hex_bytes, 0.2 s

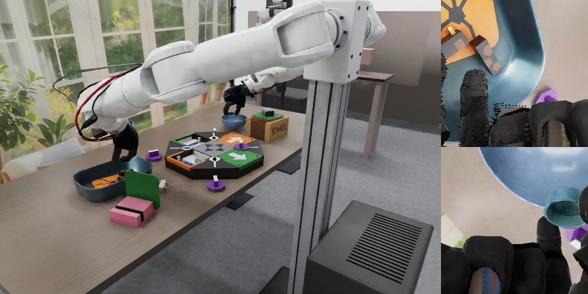R 54 456 1538, 0 100 -2, 100 0 -8, 25, tips -8 -136 194, 3 -157 187, 0 -131 118, 8 -123 102, 20 -127 101. L -328 446 975, -40 91 -12, 31 25 92, 24, tips -28 144 189, -13 165 183, -19 132 96, -3 134 89, 8 132 78. Camera 550, 0 38 92, 100 0 0

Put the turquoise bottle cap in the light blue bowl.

94387A8457FD824892FFF800800800800800800800800800800800800800800800800800800800800800B4C800800800800800800800800800800800800800800800
